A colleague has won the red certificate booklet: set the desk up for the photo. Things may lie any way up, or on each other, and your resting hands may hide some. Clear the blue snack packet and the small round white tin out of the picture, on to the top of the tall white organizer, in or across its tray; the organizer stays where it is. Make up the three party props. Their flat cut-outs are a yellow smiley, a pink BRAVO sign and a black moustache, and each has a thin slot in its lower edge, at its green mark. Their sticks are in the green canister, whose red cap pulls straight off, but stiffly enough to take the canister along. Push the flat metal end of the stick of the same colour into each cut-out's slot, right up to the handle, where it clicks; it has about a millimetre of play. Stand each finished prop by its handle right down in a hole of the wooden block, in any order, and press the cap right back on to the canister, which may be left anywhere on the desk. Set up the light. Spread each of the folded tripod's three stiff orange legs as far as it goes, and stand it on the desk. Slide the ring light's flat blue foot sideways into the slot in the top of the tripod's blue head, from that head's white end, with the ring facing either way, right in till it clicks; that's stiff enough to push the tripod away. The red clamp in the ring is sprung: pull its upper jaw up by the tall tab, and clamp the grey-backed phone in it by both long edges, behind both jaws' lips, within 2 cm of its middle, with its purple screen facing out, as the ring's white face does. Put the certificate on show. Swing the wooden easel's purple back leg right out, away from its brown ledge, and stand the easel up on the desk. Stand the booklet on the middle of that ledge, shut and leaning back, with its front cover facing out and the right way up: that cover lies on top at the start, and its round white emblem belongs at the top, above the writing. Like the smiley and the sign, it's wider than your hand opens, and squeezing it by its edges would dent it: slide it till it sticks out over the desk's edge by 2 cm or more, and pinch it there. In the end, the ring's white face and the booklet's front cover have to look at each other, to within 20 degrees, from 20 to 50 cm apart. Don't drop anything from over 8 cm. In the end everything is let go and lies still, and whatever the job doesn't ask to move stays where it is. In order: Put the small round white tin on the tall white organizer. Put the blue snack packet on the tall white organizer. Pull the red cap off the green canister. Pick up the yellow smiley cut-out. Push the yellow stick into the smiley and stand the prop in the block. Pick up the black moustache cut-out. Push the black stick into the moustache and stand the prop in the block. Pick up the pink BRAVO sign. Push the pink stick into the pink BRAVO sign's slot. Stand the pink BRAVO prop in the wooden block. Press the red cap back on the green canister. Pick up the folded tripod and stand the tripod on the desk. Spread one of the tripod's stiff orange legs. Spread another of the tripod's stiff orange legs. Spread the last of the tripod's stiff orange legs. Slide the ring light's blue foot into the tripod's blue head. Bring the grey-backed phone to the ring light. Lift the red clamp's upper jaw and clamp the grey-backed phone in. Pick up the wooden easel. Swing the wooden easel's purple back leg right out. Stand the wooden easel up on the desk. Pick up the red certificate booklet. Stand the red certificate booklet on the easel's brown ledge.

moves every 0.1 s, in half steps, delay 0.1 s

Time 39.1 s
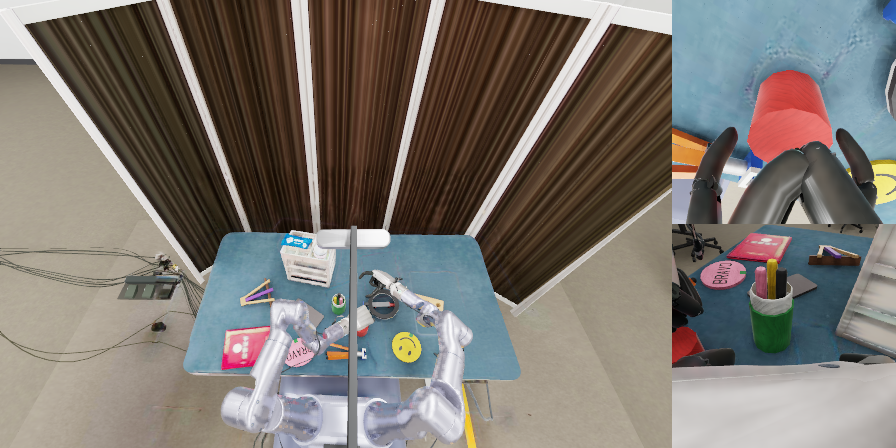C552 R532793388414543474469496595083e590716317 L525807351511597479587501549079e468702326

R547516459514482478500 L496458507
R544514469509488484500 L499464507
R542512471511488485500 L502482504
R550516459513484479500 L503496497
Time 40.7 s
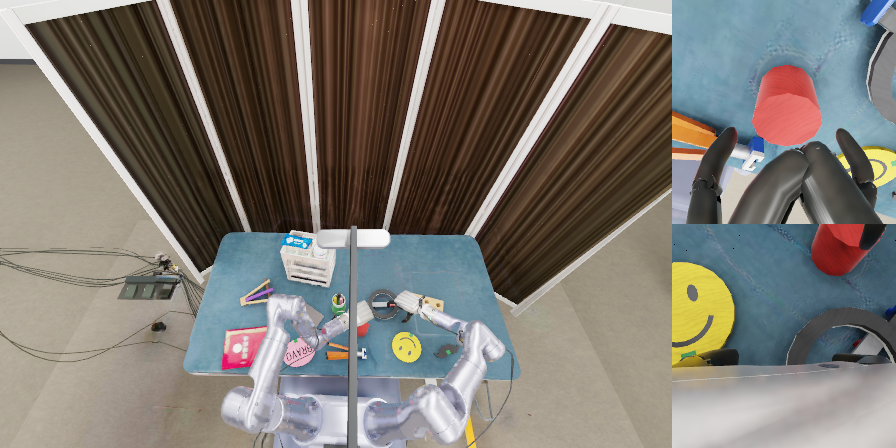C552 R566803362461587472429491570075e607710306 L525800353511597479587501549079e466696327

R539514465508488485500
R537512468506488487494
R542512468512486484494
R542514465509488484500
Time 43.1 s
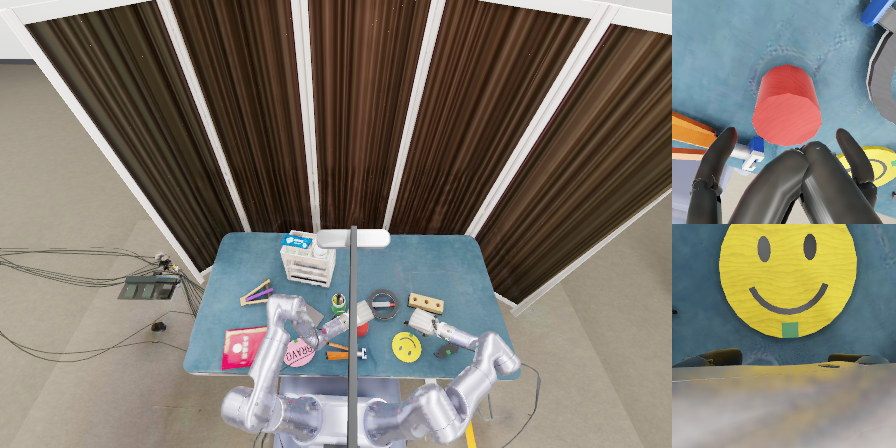C552 R585811348491598485414500552068e613710297 L525800353511597479587501549079e466696327

R498518496
R499514499
R500516500
R499516499
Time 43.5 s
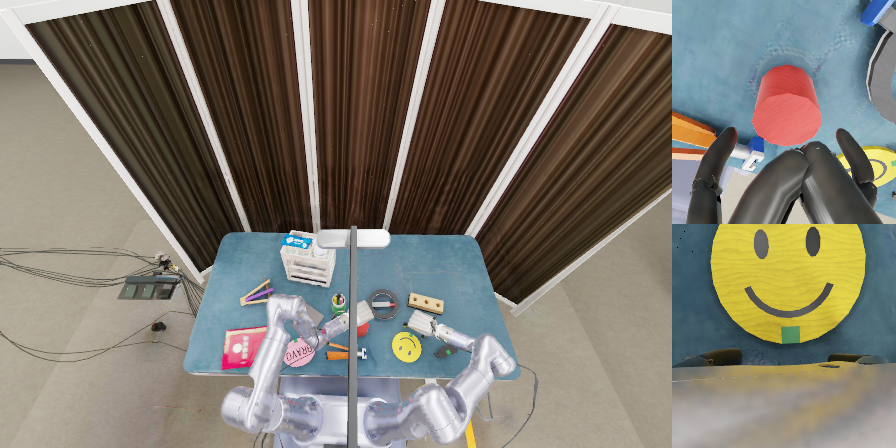C552 R585815348491598485414500552068e612714297 L525800353511597479587501549079e466696327

R498516496
R499510499
R500512497
R500512500
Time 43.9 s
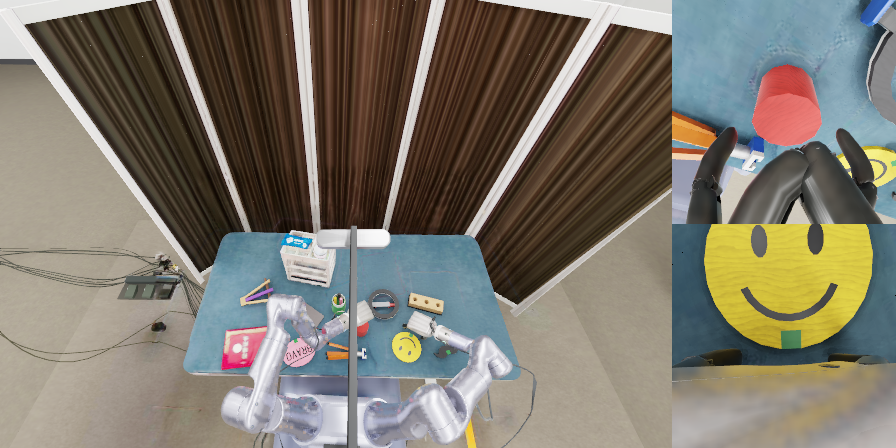C552 R585817348491598485414500552068e611717297 L525800353511597479587501549079e466696327

R499510499
hold
hold
hold
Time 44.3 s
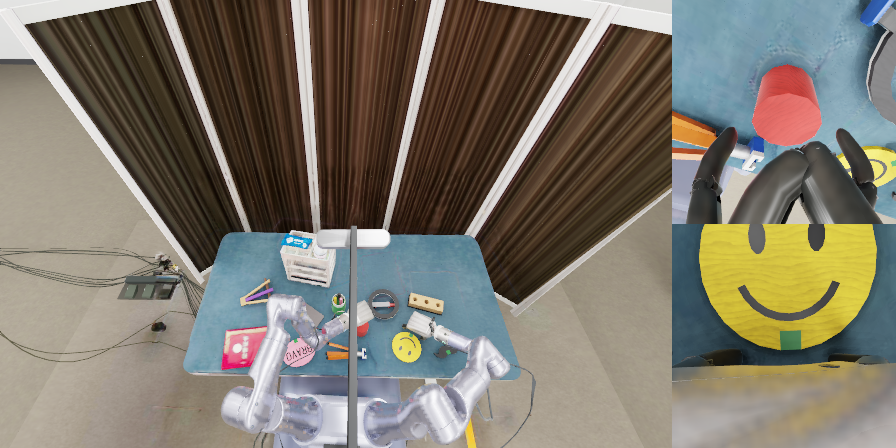C552 R584819348491598485414500552068e611719297 L525800353511597479587501549079e466696327

hold
R500504497
R500504497
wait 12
R495502490
R489500482
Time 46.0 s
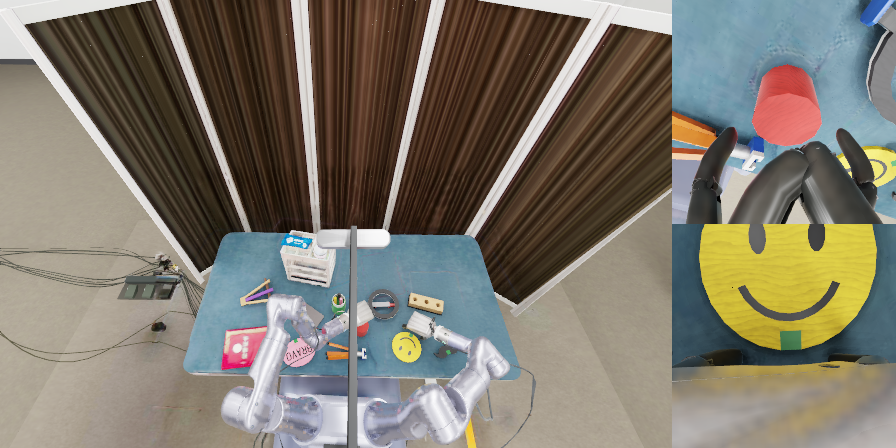C552 R584819347491599486414500552068e611719297 L525800353511597479587501549079e466696327

R484500473
R484500473
R483500468
R481500464
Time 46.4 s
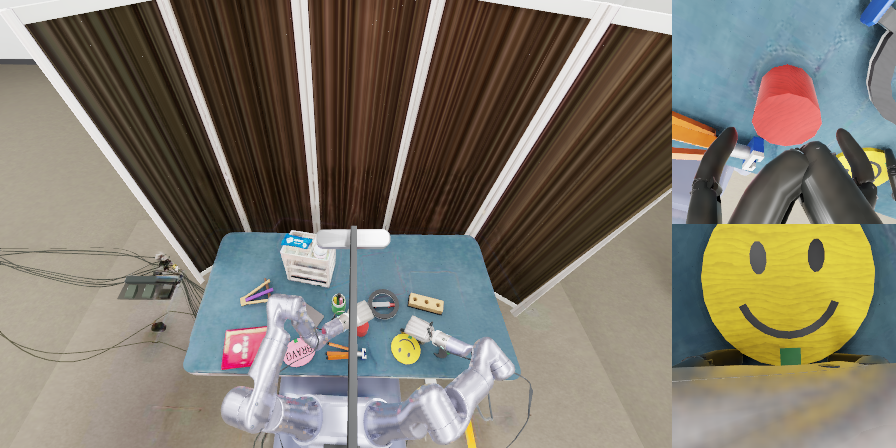C552 R581819342491598485414500551068e613716295 L525800353511597479587501549079e466696327

R480500463
R480500463
R480500463
R480502463
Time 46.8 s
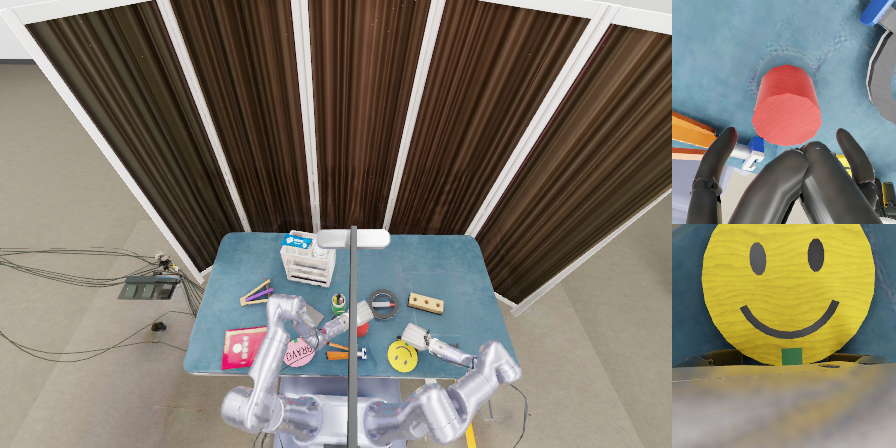C552 R576819334491598485414500551068e615714292 L525800353511597479587501549079e466696327

R480500463
R480500463
R488502478
R489500482
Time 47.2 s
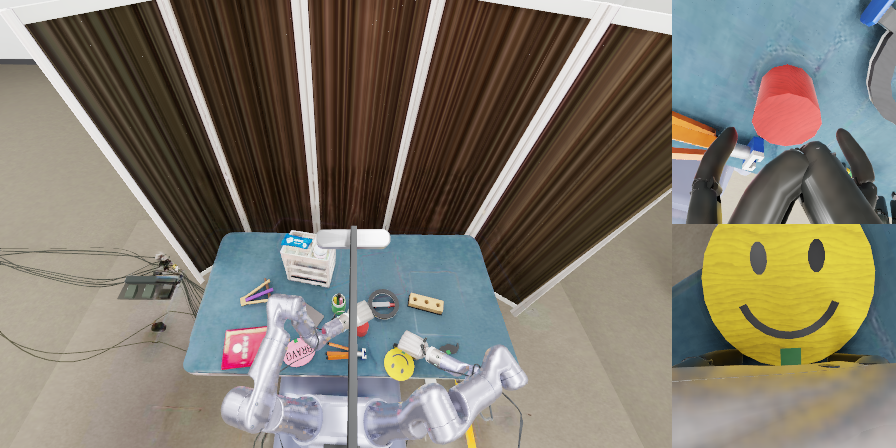C552 R572819327491598485414500551068e617713289 L525800353511597479587501549079e466696327

R488500478
R487500475
R495500488
R495500490
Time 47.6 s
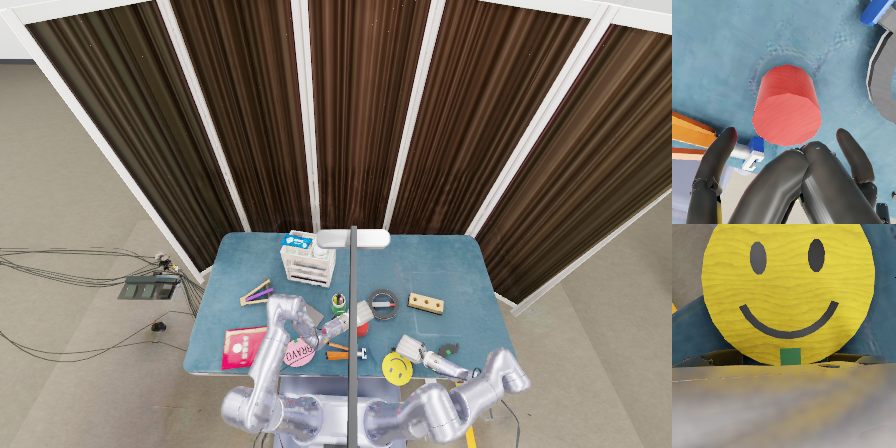C552 R570819323491598485414500551068e618713287 L525800353511597479587501549079e466696327

R494500489
R492500488
R492500488
R494500486
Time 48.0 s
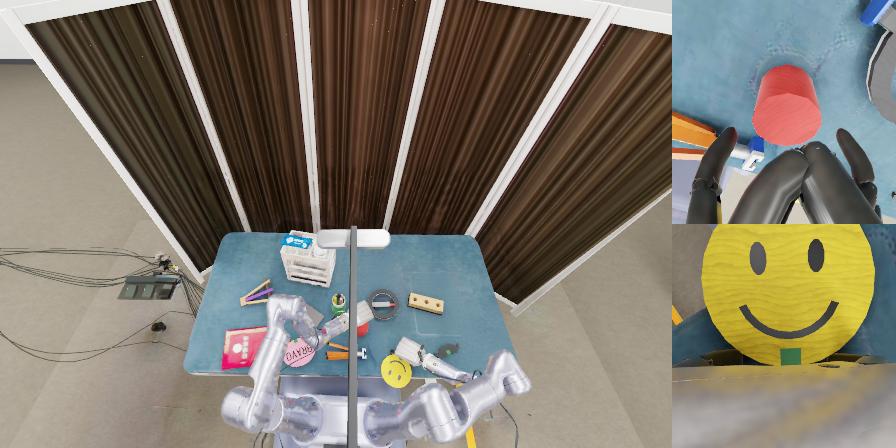C552 R569819321491598485414500551068e618713286 L525800353511597479587501549079e466696327

R495500488
R497500495
hold
hold
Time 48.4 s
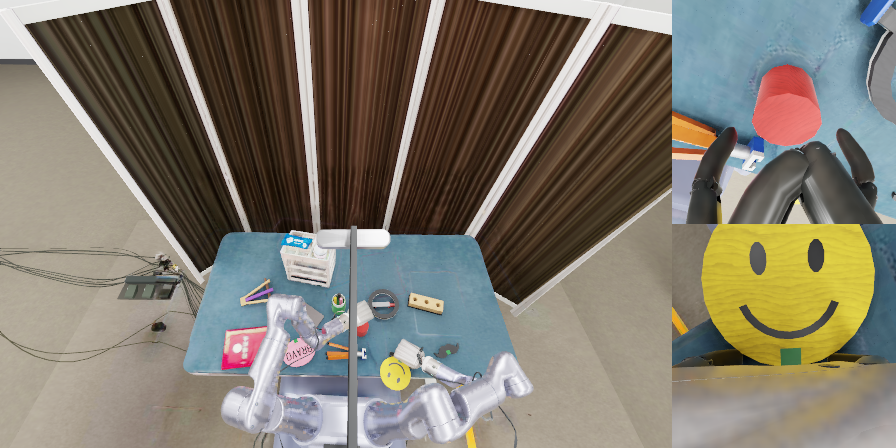C552 R568819319491598485414500552068e619713285 L525800353511597479587501549079e466696327

hold
R505476507
R508452512
R512442505496506502500
R514446491492512503500
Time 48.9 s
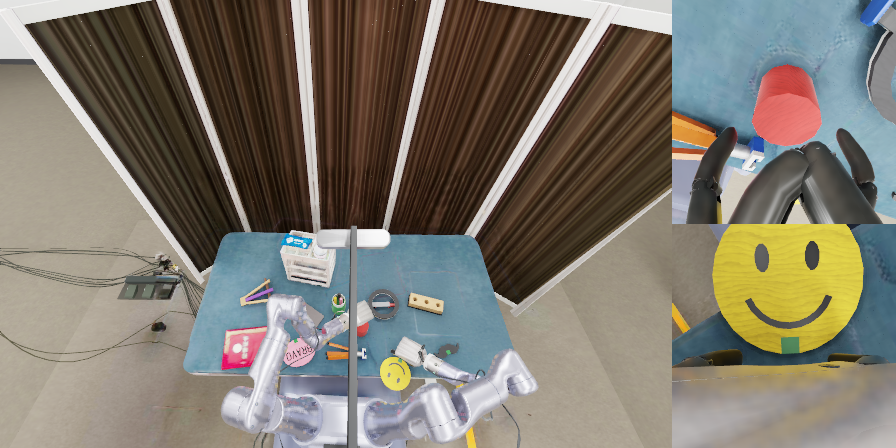C552 R568812320490598484415500552068e620708285 L525800353511597479587501549079e466696327

R521466476483520507496
R528484463478526510500
R528490460479528511500
R525488460479528511500
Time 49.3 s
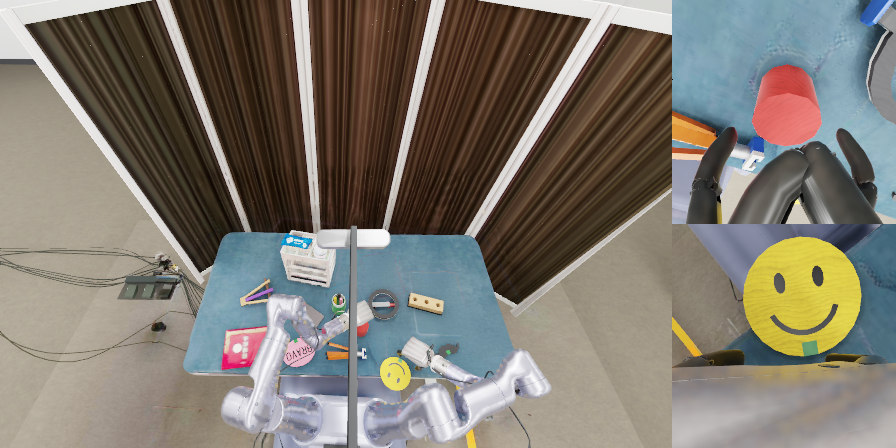C552 R572806315481595474424503565064e621699282 L525800353511597479587501549079e466696327

R522490463479528511500
R522490466479528511500
R519492466479528511495
R518494468479528511495
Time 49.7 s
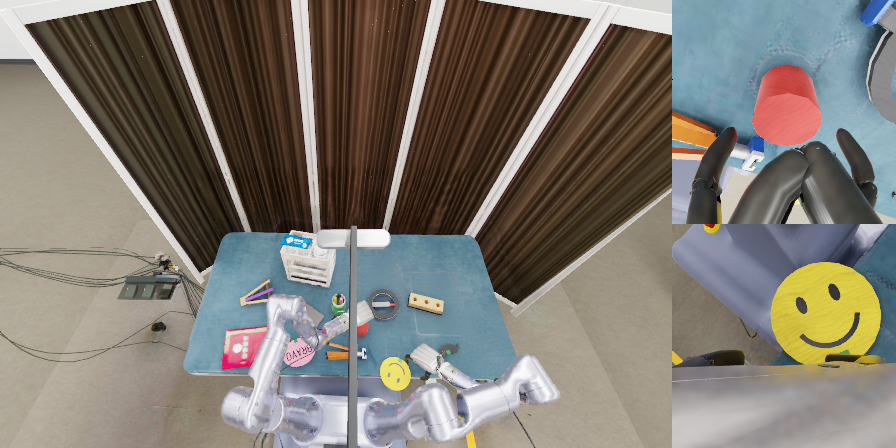C552 R577804307467587465438508578063e622695278 L525800353511597479587501549079e466696327

R515496468478528512500
R515496471478528512500
R514496472481528512500
R513498474481528512500
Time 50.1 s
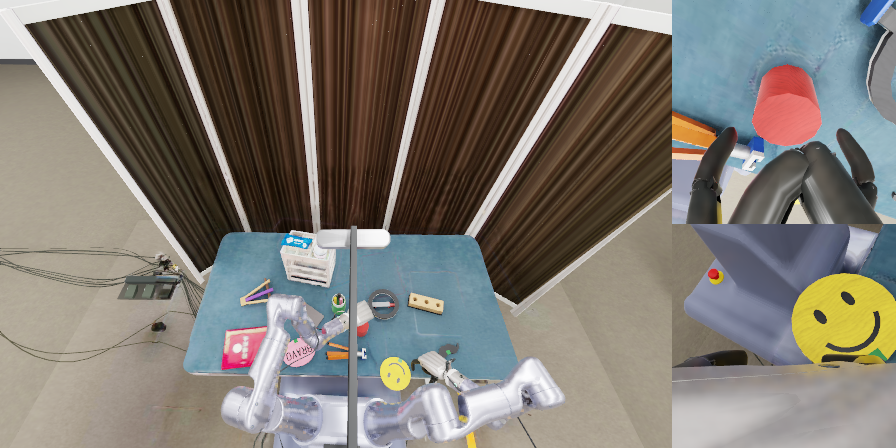C552 R580803300451577460455516588059e623693276 L525800353511597479587501549080e466696327

R510500474479528514500
R509500475478526512500
R510502477479526511494
R507504480481526512494
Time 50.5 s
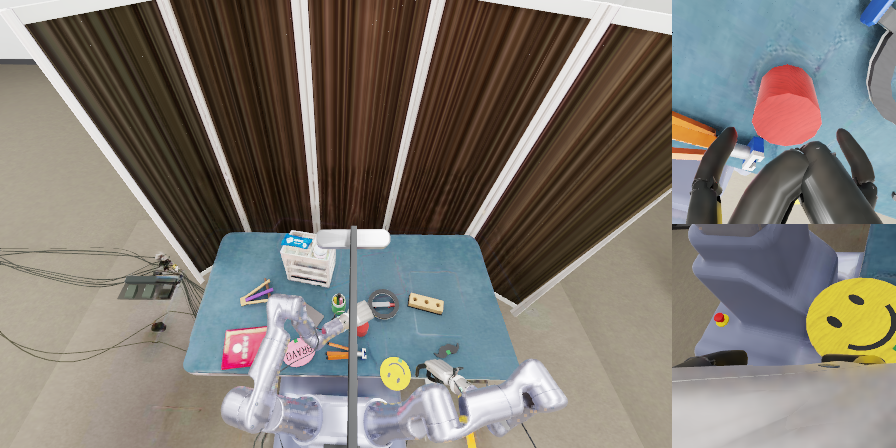C552 R581803295435565461471527592057e623693275 L525800353511597479587501549080e466696327

R503504479479526514500
R506506478478526512500
R503506481478526512500
R502508483479526514500
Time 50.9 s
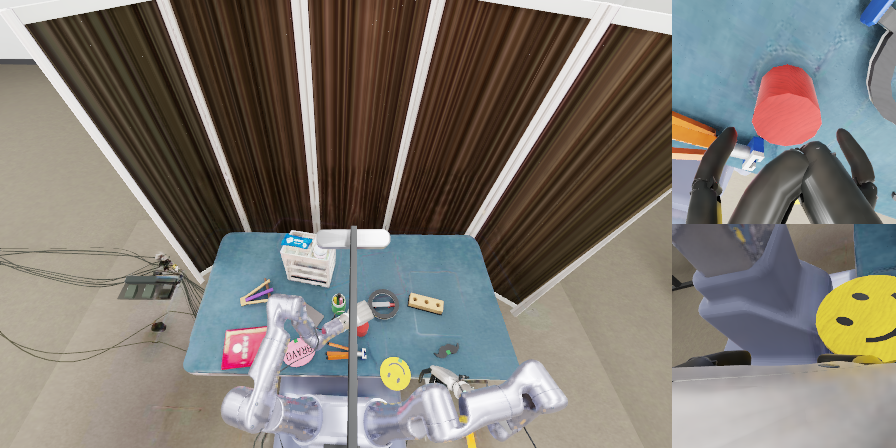C552 R582803291421551466486539591053e623693275 L525800353511597479587501549080e466696327

R501508484479526514500
R499508486478526512500
R499508489479524514495
R498510490479524514495
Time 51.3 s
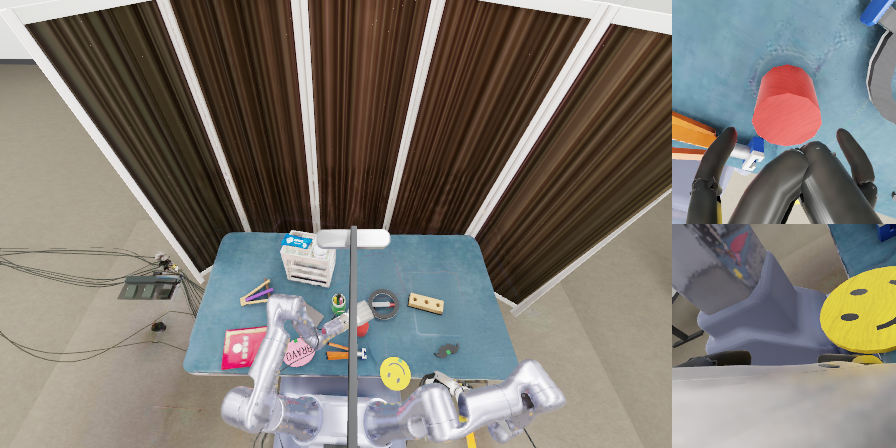C552 R581805288410537476499553585051e623694276 L525800353511597479587501549080e466696327

R497512489478524512500
R495510490478526515500
R495512493479524514500
R493512493479522514500
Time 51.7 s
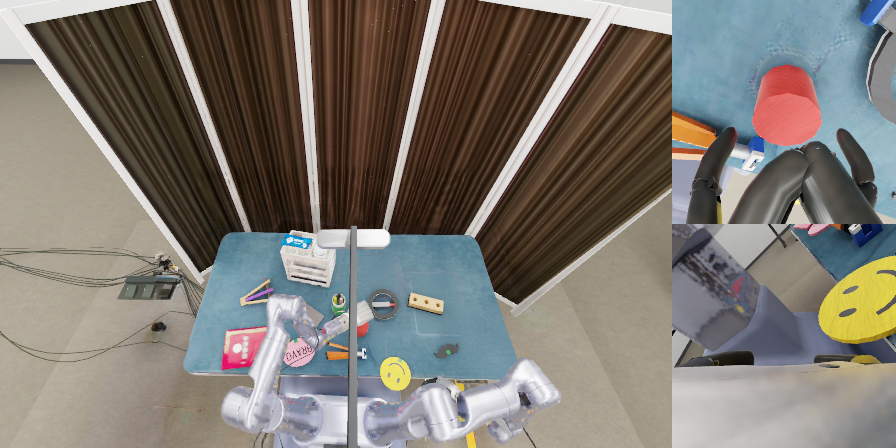C552 R580806286403524490509566575047e623697277 L525800353511597479587501549080e466696327

R493512496479524514496
R494514495478524512500
R491514498477524514500
R491514498479524514500
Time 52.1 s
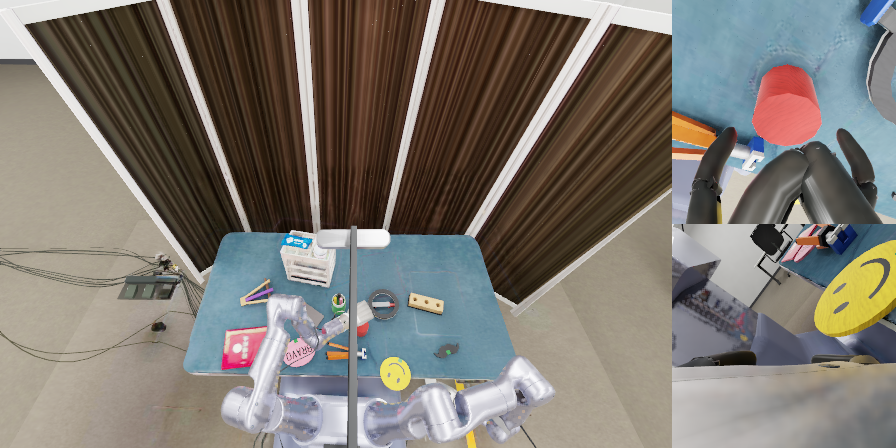C552 R579809286401513507514579560043e622701280 L525800353511597479587501549080e466696327

R490514499479522514500
R492514500477524514500
R490514502479522514500
R490516502479522514500
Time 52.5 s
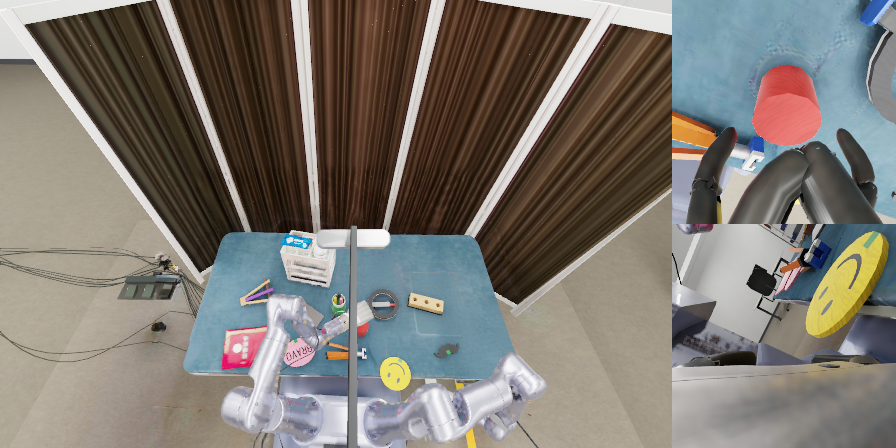C552 R577812286403504525515589543043e621705283 L525800353511597479587501549080e466696327

R489516503479522514500
R489516506478522512500
R489518506477524514500
R490518508479524514500
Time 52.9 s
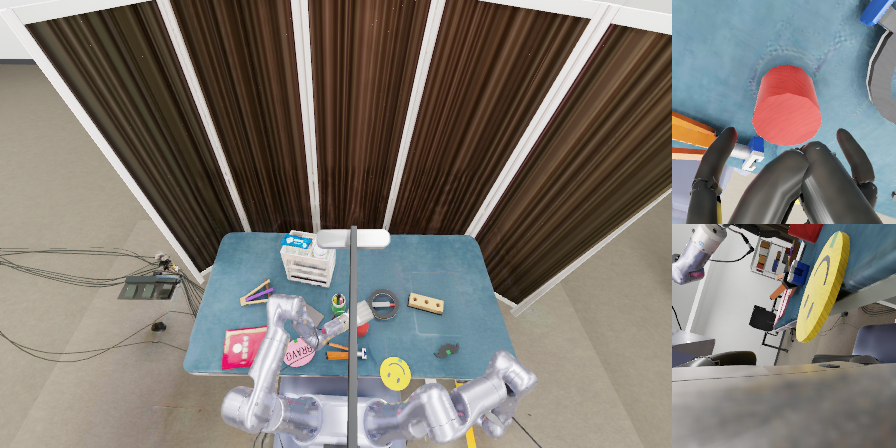C552 R575815287410500543512596525043e619710286 L525800353511597479587501549080e466696327

R489516506482520514500
R490512508485516511500
R492510506488512508500
R493510507488512508500
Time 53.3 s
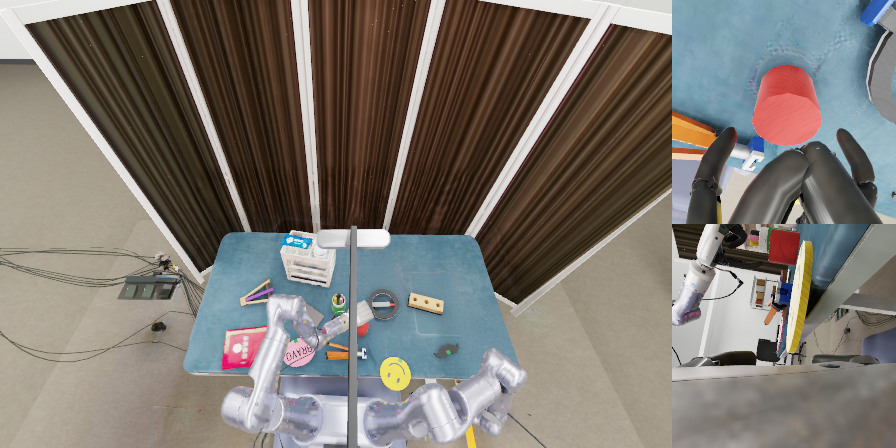C552 R574818289418499557506599510043e617715289 L525800353511597479587501549080e466696327

R493510507486514509500
R493510507486514509500
R495506503492508506500
R496502502
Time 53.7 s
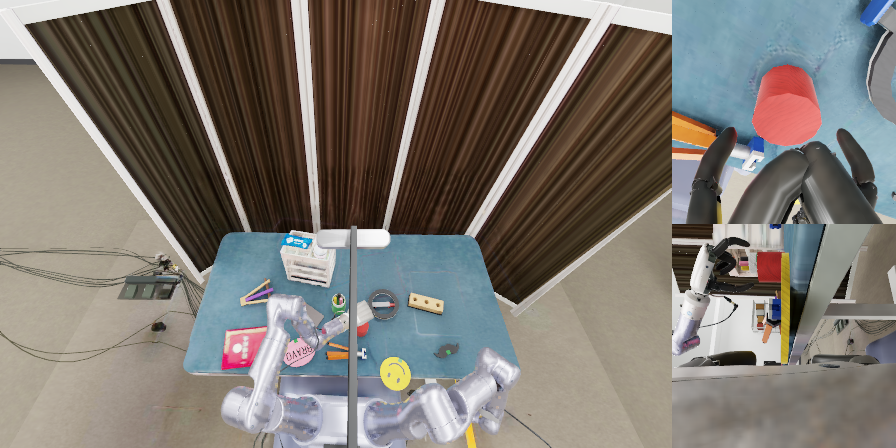C552 R573820290424501565501600500043e615718291 L525800353511597479587501549080e466696327

hold
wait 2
R488500516500494500500
R479500527500490500500
R477498525501490501500
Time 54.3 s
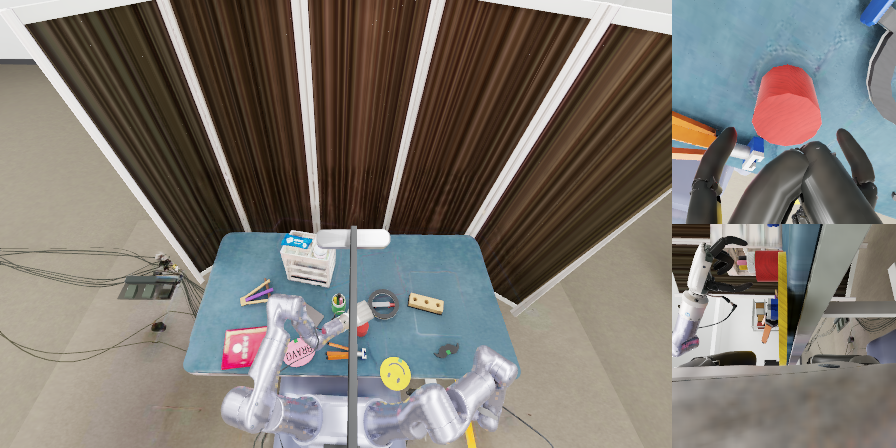C552 R571821292423501563501600499043e613718293 L525800353511597479587501549080e466696327

R481498518500494500500
R484500515
R487500515500496500500
R489500512
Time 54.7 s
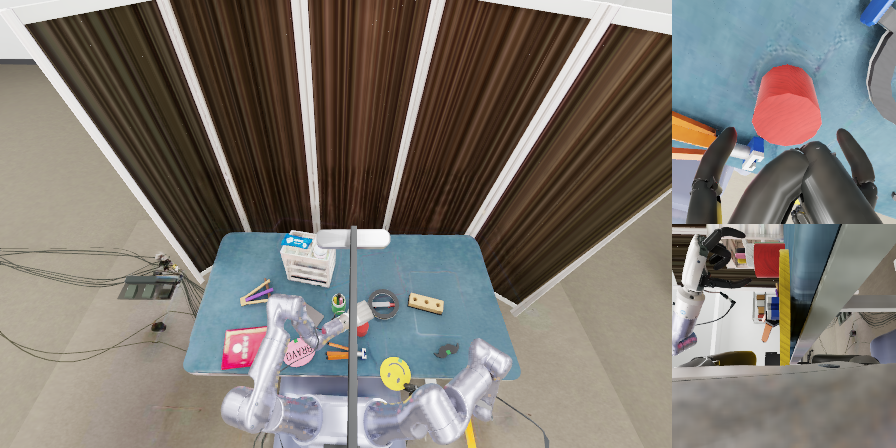C552 R567820296420501560500600499043e611717297 L525800353511597479587501549080e466696327

R492500506
R492500506
R489500509
R486500509
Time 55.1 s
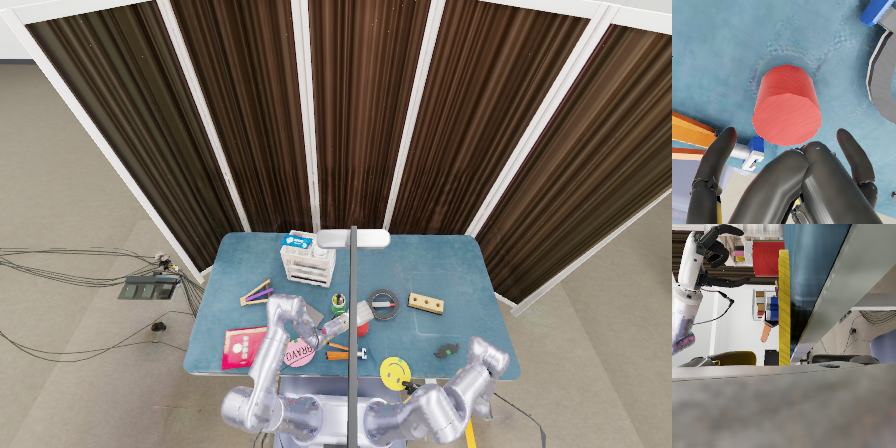C552 R566820298419501559500600499043e610717299 L525800353511597479587501549080e466696327

R493500505500500500460
R497500500500500500460
R500500500500500500494
hold
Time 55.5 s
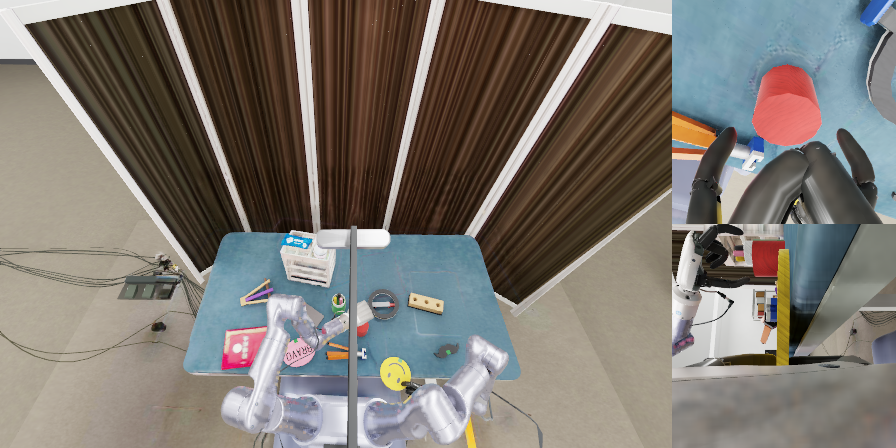C552 R565820299419501559500600500006e610716300 L525800353511597479587501549080e466696327

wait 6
R500488500
R500474500
R501454501
R501442501
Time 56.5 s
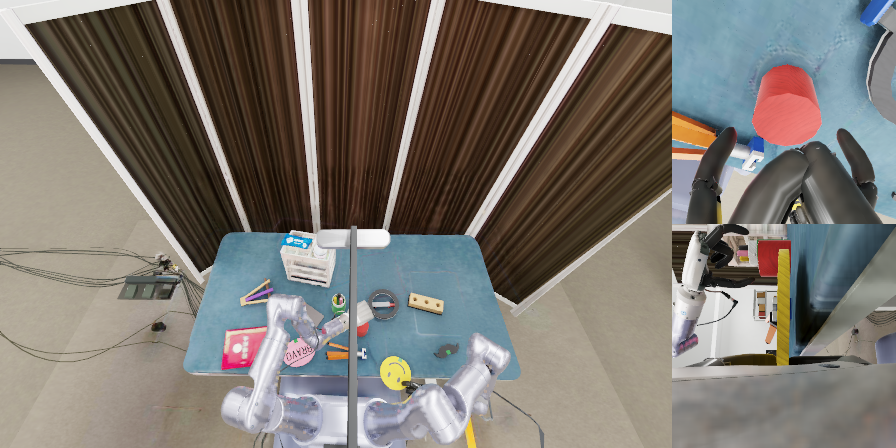C552 R564817298419500559500600499006e610713300 L525800353511597479587501549080e466696327

R501432501
R501428501
R503458503
R501488501
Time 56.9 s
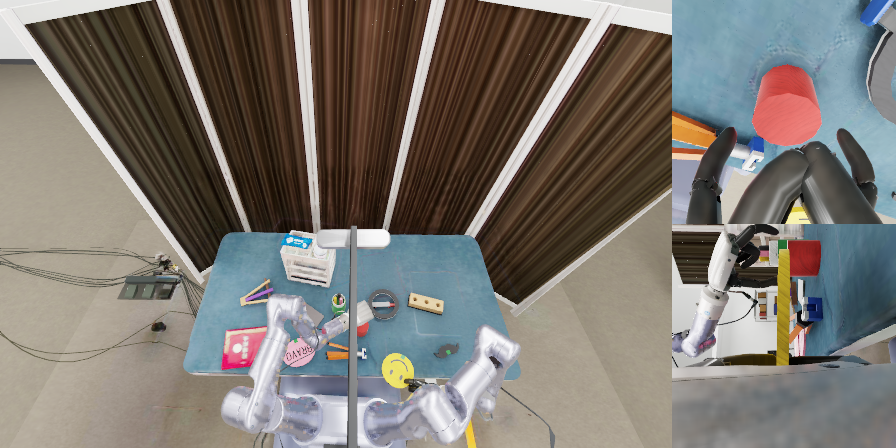C552 R564804299420501559500600499006e611701302 L525800353511597479587501549080e466696327

hold
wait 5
L478480515497484497494
L456460531497470495494
L450446544500464492490
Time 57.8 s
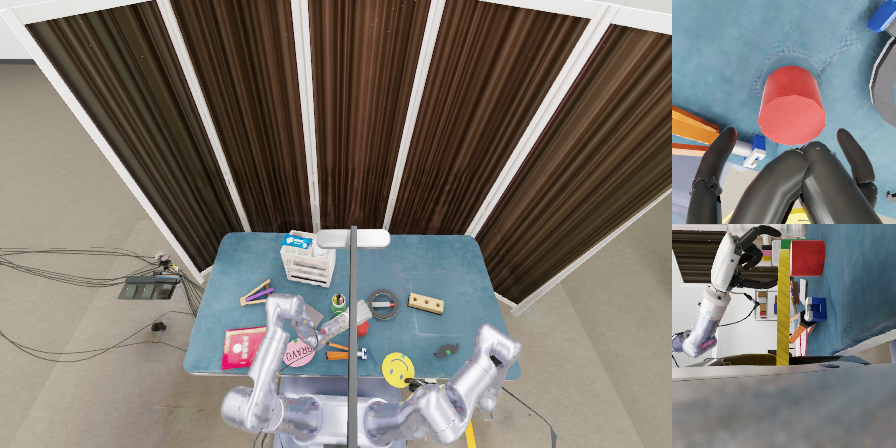C552 R564803299419501559500600499006e611700302 L522798354513597478583501555080e465694327

L450446544500464492491
L451452539498464493489
L455456538498462490493
L462464533498464490490
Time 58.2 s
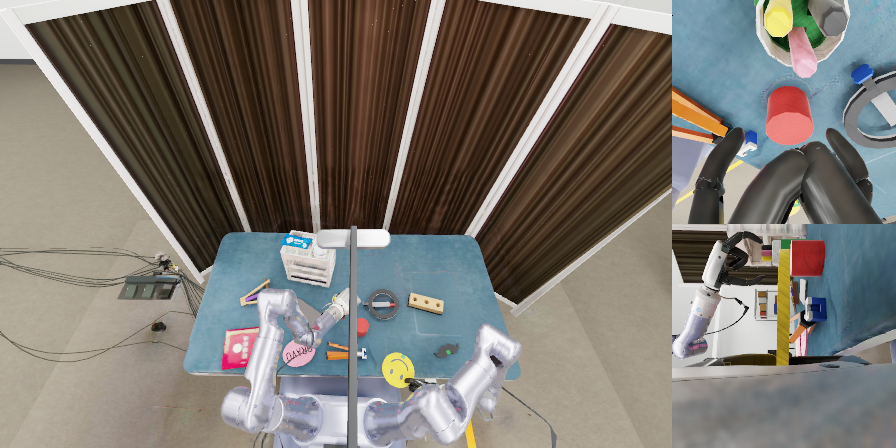C552 R564803299419501559500600499006e611700302 L512788362524595482566498575064e461687327

L465468530497464492492
L469474526497464492489
L473476524498464490493
L476486521498466490491
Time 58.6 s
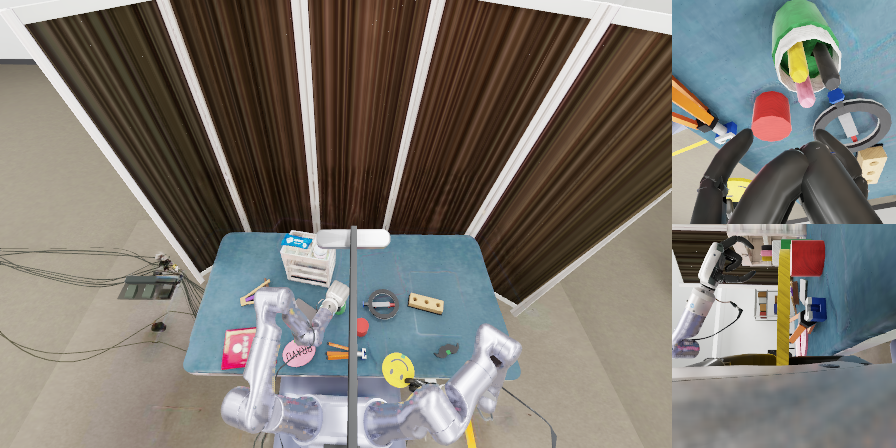C552 R564803299419501559500600499006e611700302 L505783368534593488544496590048e459684327

L475490518497466492493
L477498517497466492495
L481502515495466490500
L482508511495468490500
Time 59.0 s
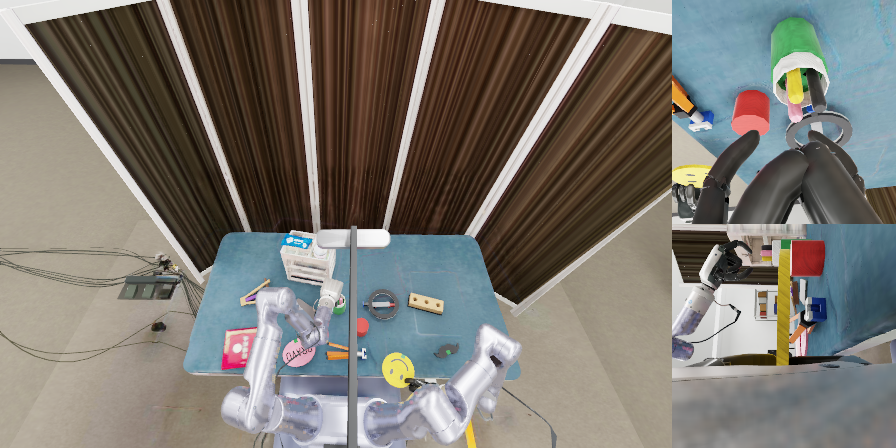C552 R564803299419501559500600499006e611700302 L499781371542591495520496598037e460684327

L486510509497472492500
L486512506497478495500
L492506503500488497500
L492506503500490497495
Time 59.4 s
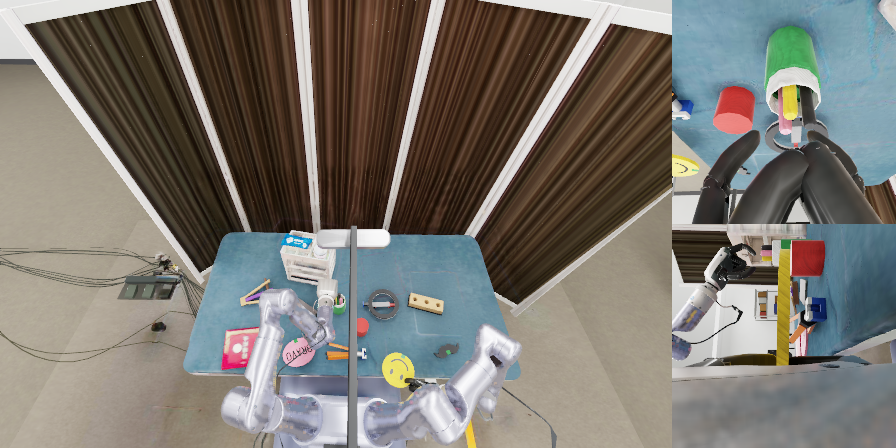C552 R564803299419501559500600499006e611700302 L497783373547588501503498600037e462686327

L492508503498486496495
L490508505497482495500
L490508505497484495500
L492506503498488496500
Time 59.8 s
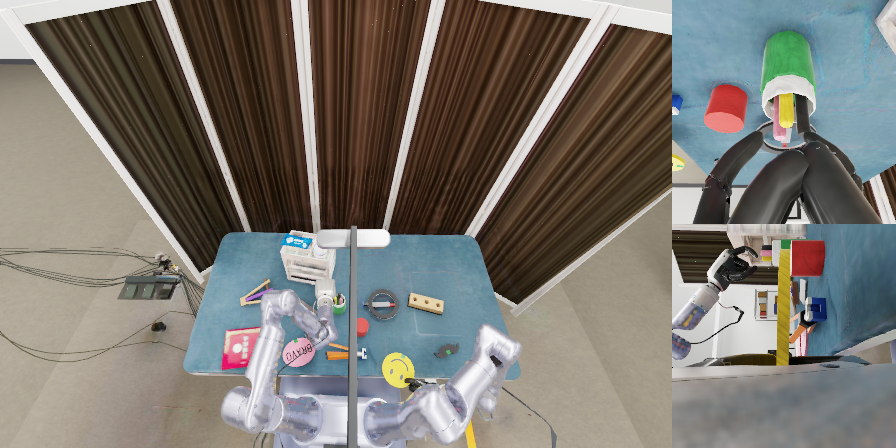C552 R564803299419501559500600499006e611700302 L495784374549587504493499600031e462688327

L496504502499494499500
hold
hold
hold
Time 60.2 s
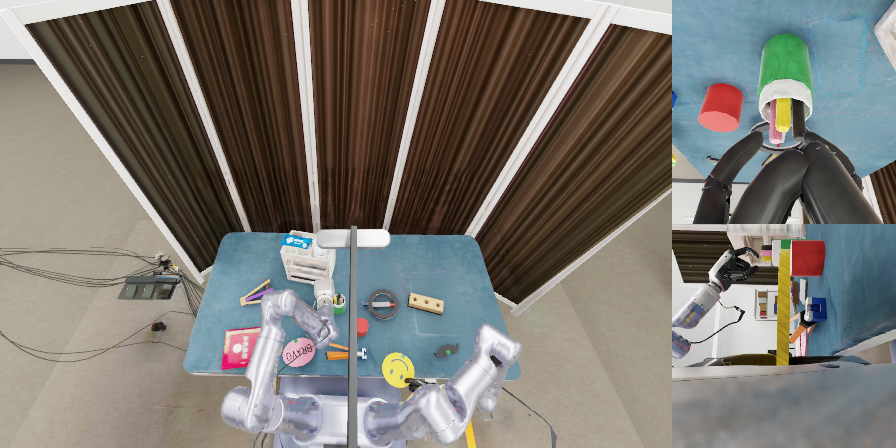C552 R564803299419501559500600499006e611700302 L494785374550586506489500599031e462689327

hold
L507512501500496500500
L513522501
L515524498500496500500
L513520498
L511516499500496500500
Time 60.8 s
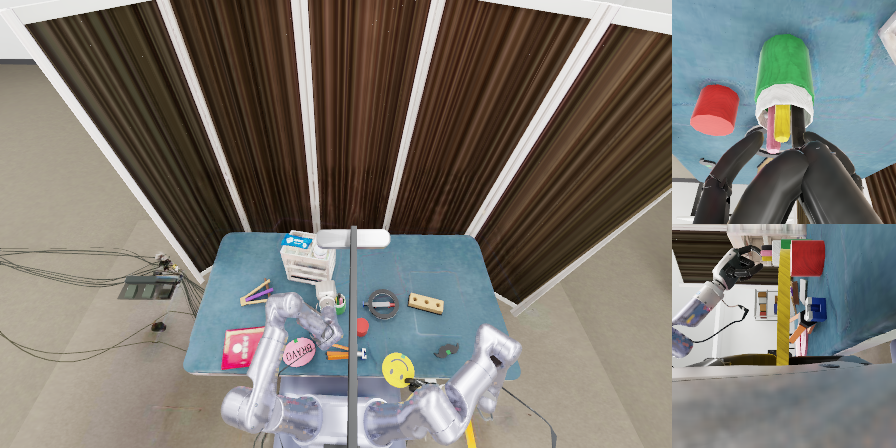C552 R564803299419501559500600499006e611700302 L496788375550586507486500599031e465693327

L506508500
L506506500
L506510500
L508512500
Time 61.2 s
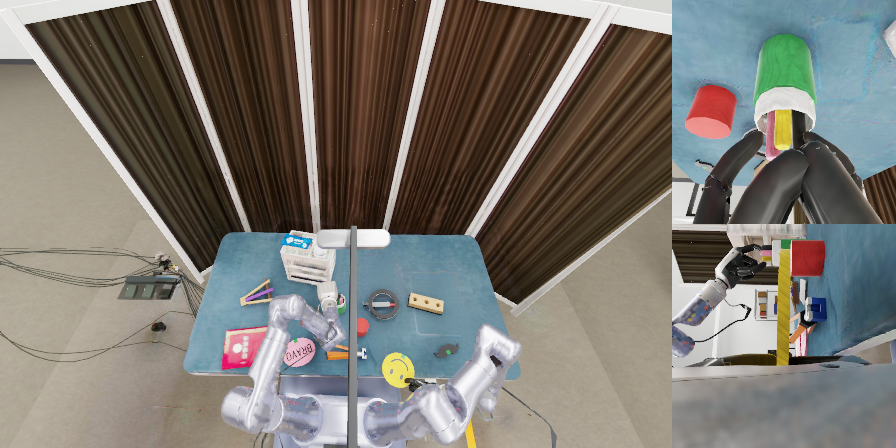C552 R564803299419501559500600499006e611700302 L497791375550586508484500599031e467695326

L508512500
L507508501
L504504501501500501471
L501500501501500501471
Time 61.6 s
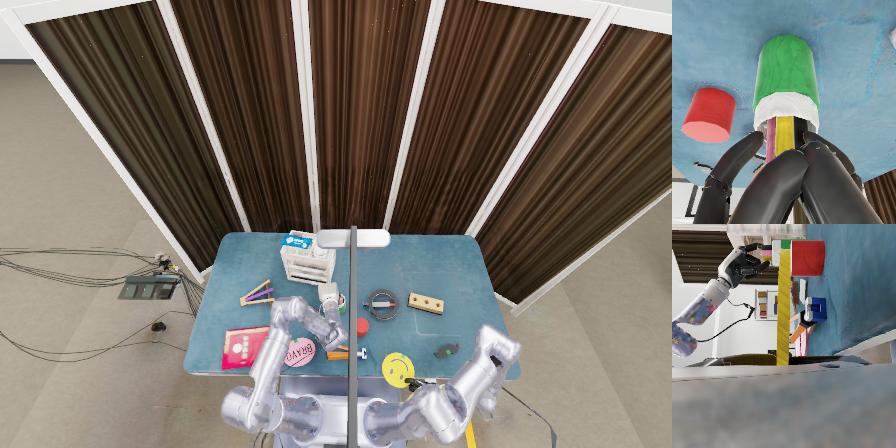C552 R564803299419501559500600499006e611700302 L498793375550586508484500599021e468697326

L500498500500500500493
L500498500500500500493
L500498500500500500493
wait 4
L501484501
L501472501
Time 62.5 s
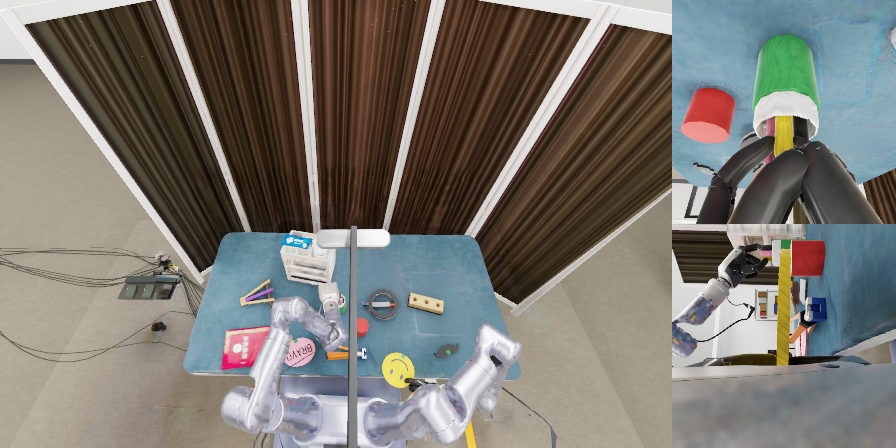C552 R564803299419501559500600499006e611700302 L499792374549587508484500599011e468697326

L500454503
L500444503
L500426506
L500414506
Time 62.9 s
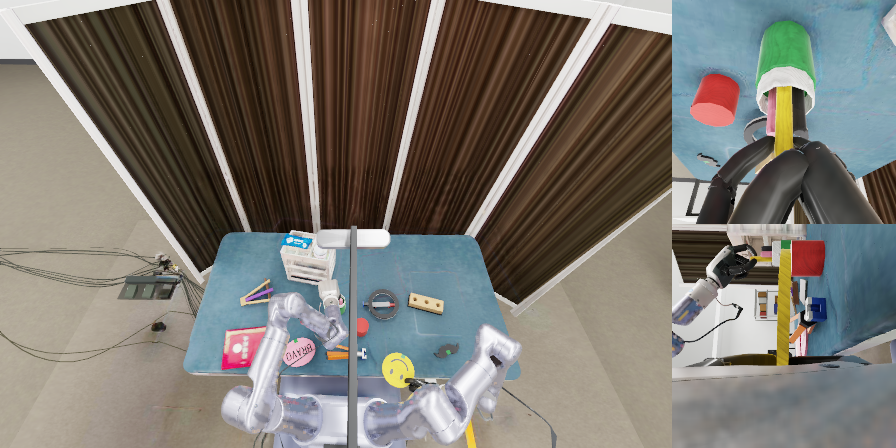C552 R564803299419501559500600499006e611700302 L499783374549587507484501599011e466690326

L500408506
L500408506
L502444504
L500478506
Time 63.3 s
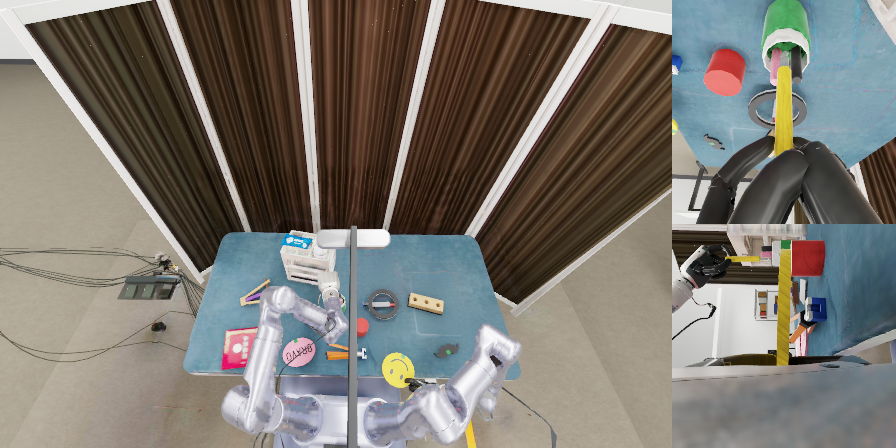C552 R564803299419501559500600499006e611700302 L499767374549587508484500599011e462678325

hold
hold
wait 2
R476482503507490507498 L490486499495512493493
R451466507515480513498 L477474498492522485493
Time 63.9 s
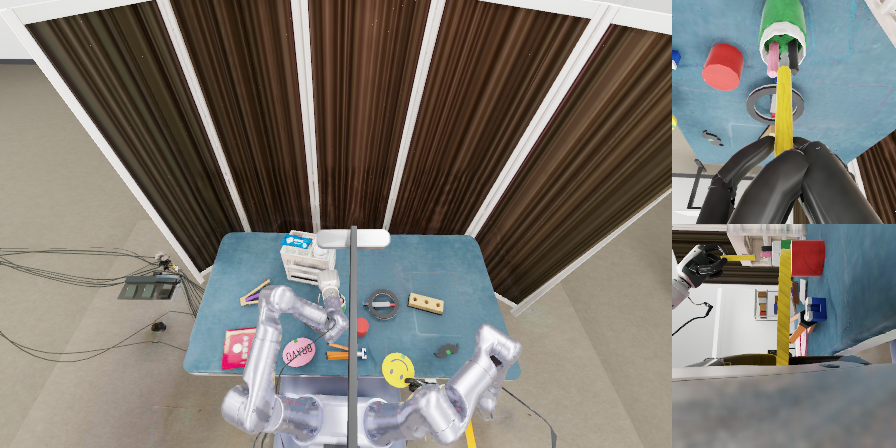C552 R564802298419500558500600500006e611700302 L499765374550586506486501599011e459676325

R458470508512484514498 L473472506495514488493
R458472505511484512498 L472472507495514488493
R448466504515480513498 L476468503492522482493
R456470507512484514498 L473474506495514488493
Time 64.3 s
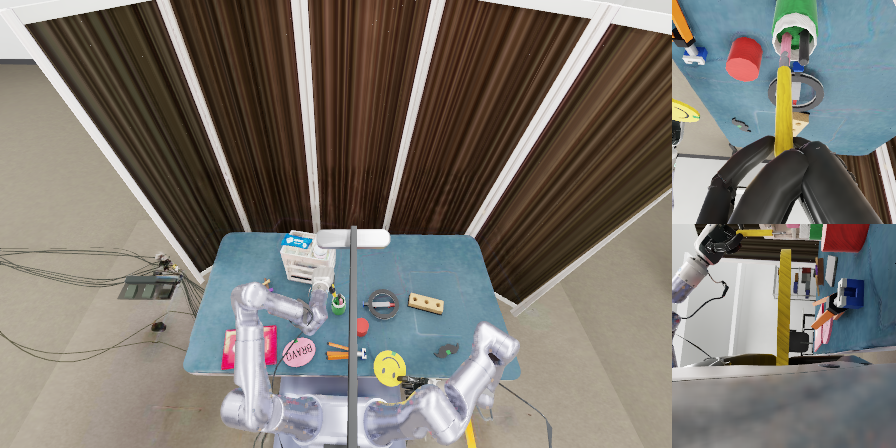C552 R555796300413487547490599509006e610699304 L495760374559581494501507600011e443669322

R458472505511484512498 L473472506495514488493
R448466504515480513498 L476470500492522482493
R458470505512484514498 L472474507495514485493
R459470504511484512498 L472474501495514488493
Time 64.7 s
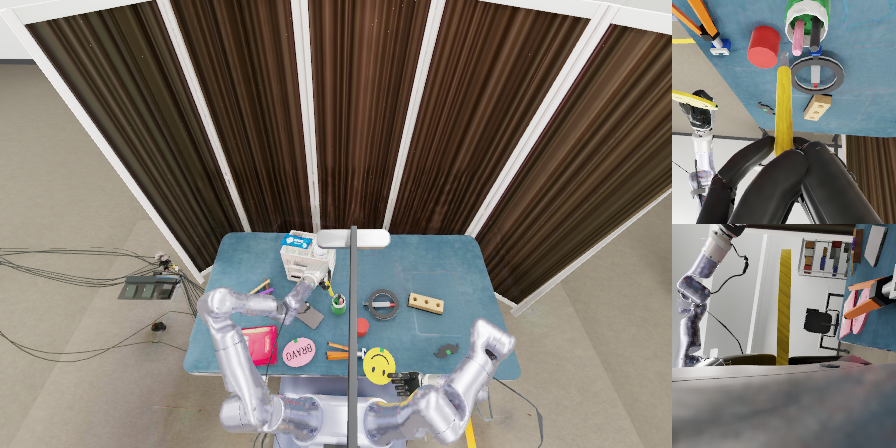C552 R545789301409475534479596516006e608699306 L490755374565574482515511598011e426664316

R449466506515480513498 L474468493493522483493
R455470505512484514498 L474472499495514488493
R455470502512482514498 L470470489497516489493
R442462504516476515498 L470464473496526483493
